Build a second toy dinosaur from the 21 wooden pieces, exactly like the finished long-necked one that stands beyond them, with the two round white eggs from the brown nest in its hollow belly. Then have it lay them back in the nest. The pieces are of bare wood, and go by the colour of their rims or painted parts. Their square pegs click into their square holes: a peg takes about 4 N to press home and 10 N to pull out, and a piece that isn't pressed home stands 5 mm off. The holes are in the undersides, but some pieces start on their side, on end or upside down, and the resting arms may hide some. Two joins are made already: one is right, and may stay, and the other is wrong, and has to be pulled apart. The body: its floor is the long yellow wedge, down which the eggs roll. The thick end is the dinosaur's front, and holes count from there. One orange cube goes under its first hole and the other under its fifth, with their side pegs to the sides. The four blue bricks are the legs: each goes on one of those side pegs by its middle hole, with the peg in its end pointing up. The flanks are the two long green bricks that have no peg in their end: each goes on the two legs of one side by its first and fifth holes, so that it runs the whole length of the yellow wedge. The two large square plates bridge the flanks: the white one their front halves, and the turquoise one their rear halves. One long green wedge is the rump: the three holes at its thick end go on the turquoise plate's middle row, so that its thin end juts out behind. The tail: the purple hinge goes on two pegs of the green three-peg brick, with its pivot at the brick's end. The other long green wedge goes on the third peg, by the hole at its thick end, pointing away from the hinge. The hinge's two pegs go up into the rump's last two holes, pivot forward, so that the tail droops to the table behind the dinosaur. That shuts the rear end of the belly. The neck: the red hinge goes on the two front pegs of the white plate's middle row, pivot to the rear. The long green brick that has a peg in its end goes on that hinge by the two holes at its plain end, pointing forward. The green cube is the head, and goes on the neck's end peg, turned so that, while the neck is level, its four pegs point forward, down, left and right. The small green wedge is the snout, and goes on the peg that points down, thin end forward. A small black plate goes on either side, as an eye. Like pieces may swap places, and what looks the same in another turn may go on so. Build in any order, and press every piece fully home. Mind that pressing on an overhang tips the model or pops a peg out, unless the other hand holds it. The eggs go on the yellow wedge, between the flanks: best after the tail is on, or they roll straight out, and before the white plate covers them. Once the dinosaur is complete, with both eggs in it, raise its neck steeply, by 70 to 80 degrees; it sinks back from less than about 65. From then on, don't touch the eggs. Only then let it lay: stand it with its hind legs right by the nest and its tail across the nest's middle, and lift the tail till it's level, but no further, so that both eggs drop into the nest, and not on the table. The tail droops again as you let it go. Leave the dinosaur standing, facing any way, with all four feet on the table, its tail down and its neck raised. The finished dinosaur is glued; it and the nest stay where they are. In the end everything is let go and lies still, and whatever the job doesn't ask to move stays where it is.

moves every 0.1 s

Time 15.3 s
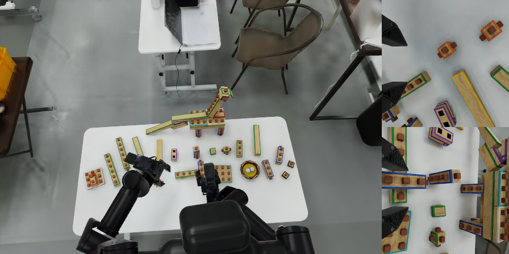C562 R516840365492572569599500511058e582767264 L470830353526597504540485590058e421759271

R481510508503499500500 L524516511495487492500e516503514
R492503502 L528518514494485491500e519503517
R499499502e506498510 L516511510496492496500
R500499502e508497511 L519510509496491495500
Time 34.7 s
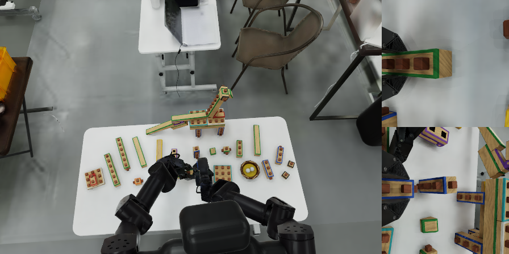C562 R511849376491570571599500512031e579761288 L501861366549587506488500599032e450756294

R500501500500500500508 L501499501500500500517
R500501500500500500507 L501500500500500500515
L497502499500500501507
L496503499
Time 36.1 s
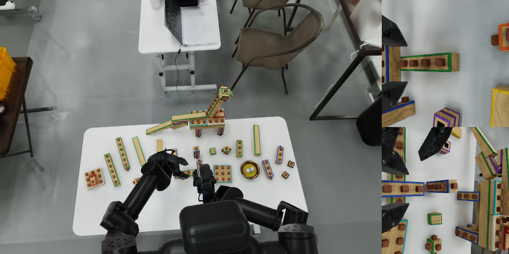C562 R512839365491570571599500512046e590761284 L495847366550586506489500599057e438758287

R499509507 L495504498
R499506507 L495504499
R499505506 L495504499
R499504506 L495504499
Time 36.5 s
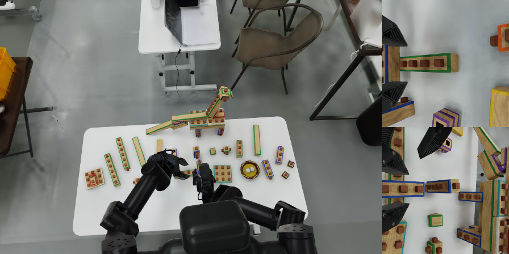C562 R512842366491570570599500512046e588761284 L495847366550586506489500599057e438759287

R499504506 L496503499
R500504507 L496503499
R500502505 L496502499
R500500503 L496502499
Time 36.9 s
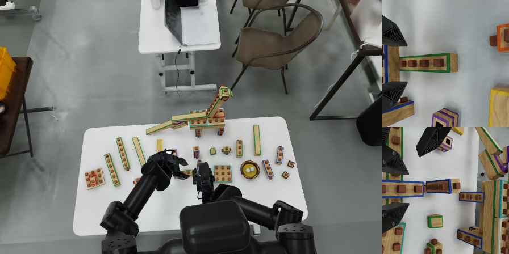C562 R512844368491570570599500512046e586761285 L495847366550586506489500599057e438759287

R500499502 L496503499
R500499502 L497503499
R500498502 L497503499
R500498502 L497502499
R500498502 L497502499
R500499502 L498502499
R500499502 L497502499
L497502499
L497502499
L497502499
L497503499
L498502499
L498501500
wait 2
L504512501500499499500
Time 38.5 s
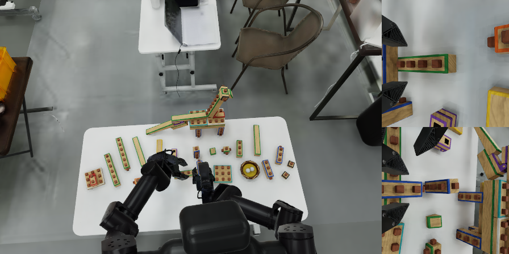C562 R512843369491570571599500512046e586761285 L494848365550587506488500599057e438759287

L508520501
L511520500
L510515501499499500500
L508511501
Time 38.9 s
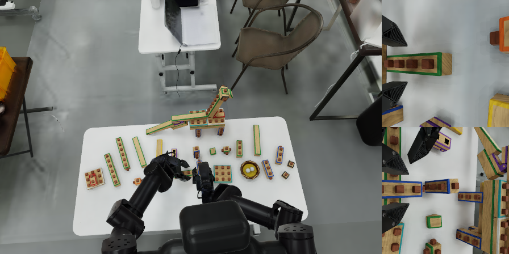C562 R512843369491570571599500512046e586761285 L497855366550586506487501599057e443758290

L507509501
L506507501
L505506501
L505506501
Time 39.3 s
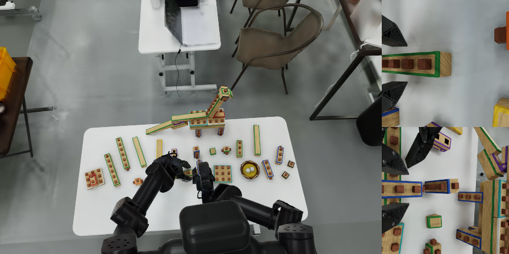C562 R512843369491570571599500512046e586761285 L499859366550586506487501599057e447757292

L506506501
L506506501
L505504501
L502502501500500500460
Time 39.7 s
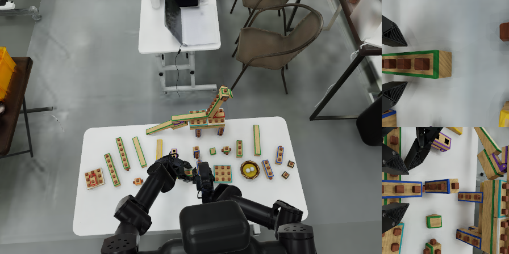C562 R512843369491570571599500512046e586761285 L500861366550586506487501599057e449757294

L502500501501500500460
L501499500501500500460
L501500499500500500469
L500501499500500500470
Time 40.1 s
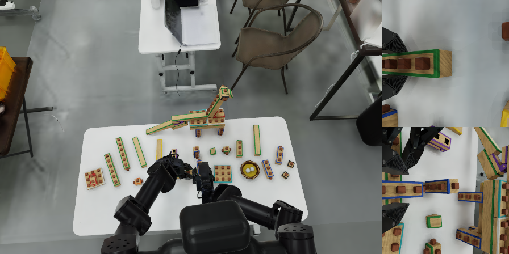C562 R512843369491570571599500512046e586761285 L501861366550586507486500599031e449757293

L500501500500501500470
hold
hold
hold
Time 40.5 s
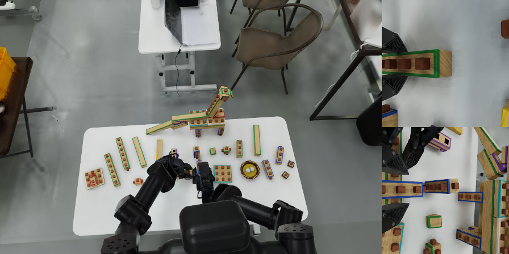C562 R512843369491570571599500512046e586761285 L501861366550586506487500599031e449757294

hold
R499506507
R498512513499499500500
R499512515
R499509513
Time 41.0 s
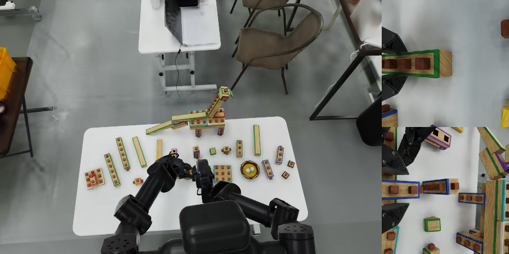C562 R511848373491571570599500513046e582761287 L501861366550586506487500599031e449756294

R499506509
R499505507
R499505507
R499505506
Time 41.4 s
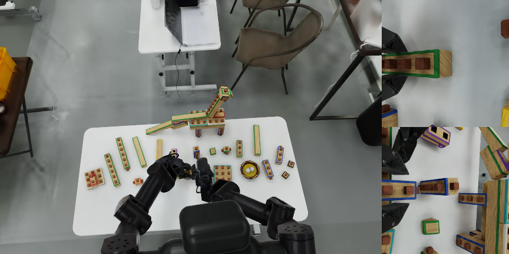C562 R510850376491571570599500513046e579761288 L501861366550586506487500599031e449756294

R500505506
R500505506
R500504505
R499502503500500500460
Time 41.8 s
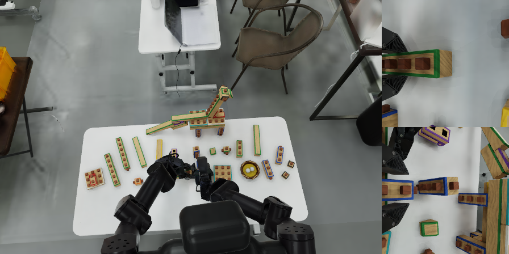C562 R510852378491571570599500513042e577761289 L501861366550586506487500599031e449756294

R500500501500500500460
R500500500500500500463
R498499499500499500470
R498499499500499500470
R498499500500499500470
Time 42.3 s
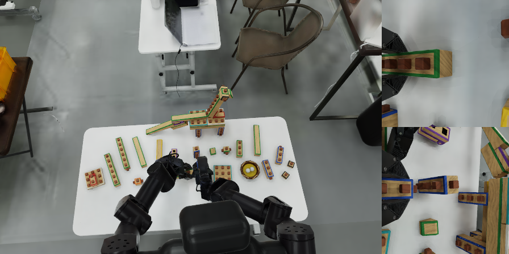C562 R511852378491571570599500513031e577761289 L500861367550586506487500599031e449757294

R498499500
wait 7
R499499500501501502490 L498504495499499501490
L496507492
L496508491498500501490
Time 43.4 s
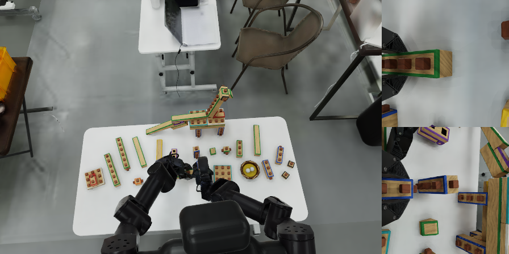C562 R511852378490571570599501513031e577761289 L500861366550586507487500599031e449757293

R500498500502501502490 L495509490
R500496501503501504490 L494510489497499501490
R499494502502501503490 L494509490497499502490
R498492503 L494509490
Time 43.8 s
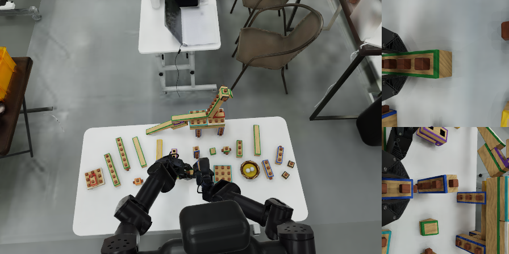C562 R511852377489569571599503513031e578762288 L501861366550586506487501599032e450757294

R498492504 L494509490
R497491506502499501490 L493509491
R496490506502498501490 L493509491
R497489507502501501490 L493509492
